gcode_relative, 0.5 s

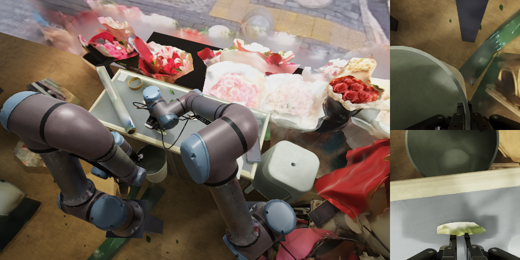R 461 186 14, 0 0 -100, 43 90 0, 12. L 289 330 -77, 0 -7 -100, -18 98 -7, 5. Camera -81 -23 1033, 46 3 -89, 2 -100 -2

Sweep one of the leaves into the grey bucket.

T1 G91 G1 X-56.2 Y24.6 Z-0.4 A-0.2 B0.2 C1.6 S12.5
T2 G91 G1 X0.0 Y0.0 Z0.0 A0.0 B0.0 C0.0 S0.5
